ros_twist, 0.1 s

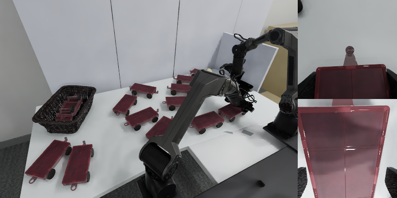R 364 -424 47, -9 -13 -99, 36 -93 8, 93. L 193 -285 37, 8 -70 -71, -99 -11 -1, 75. Camera -229 435 569, 74 -33 -58, -41 -91 0

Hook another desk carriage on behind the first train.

right_twist: {linear: {x: -0.002, y: 0.000, z: -0.017}, angular: {x: 0.00, y: 0.00, z: 0.00}}
right_gripper: {position: 0.093}
left_twist: {linear: {x: 0.000, y: 0.000, z: 0.000}, angular: {x: 0.00, y: 0.00, z: 0.00}}
left_gripper: {position: 0.062}
